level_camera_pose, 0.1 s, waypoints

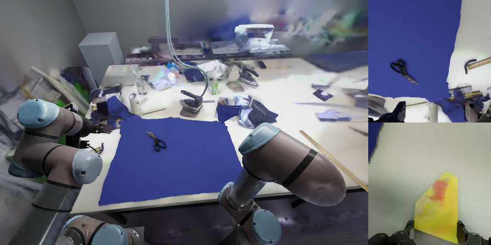R 483 961 449, 0 100 0, 90 0 43, 64. L -382 544 446, -1 86 51, -100 1 -5, 87. Camera 969, -1 74 67, 100 2 0
R621740362500600500590500543064 L404636361499586551400501495087

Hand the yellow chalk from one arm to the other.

R621739363500600500590500543058
